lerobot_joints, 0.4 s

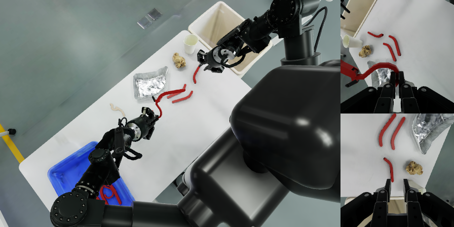R joints 121 -28 -70 108 57 -9 -4, 352 -256 240, 32 4 -95, 91 26 32, 25. L joints -97 42 24 -107 -26 -8 20, 307 72 286, 9 -62 -78, -62 58 -53, 8. Camera 112 169 1121, 19 -18 -96, -67 -74 0
{"right_j1.pos": 120.6, "right_j2.pos": -28.4, "right_j3.pos": -70.4, "right_j4.pos": 108.1, "right_j5.pos": 57.0, "right_j6.pos": -9.2, "right_j7.pos": -4.0, "right_grip.pos": 29, "left_j1.pos": -96.8, "left_j2.pos": 42.1, "left_j3.pos": 24.4, "left_j4.pos": -107.2, "left_j5.pos": -26.0, "left_j6.pos": -7.6, "left_j7.pos": 20.1, "left_grip.pos": 9}

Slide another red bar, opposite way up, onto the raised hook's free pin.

{"right_j1.pos": 110.8, "right_j2.pos": -25.7, "right_j3.pos": -72.9, "right_j4.pos": 100.3, "right_j5.pos": 50.1, "right_j6.pos": -5.5, "right_j7.pos": -2.4, "right_grip.pos": 30, "left_j1.pos": -93.4, "left_j2.pos": 48.4, "left_j3.pos": 24.5, "left_j4.pos": -106.5, "left_j5.pos": -30.8, "left_j6.pos": -17.7, "left_j7.pos": 20.9, "left_grip.pos": 0}
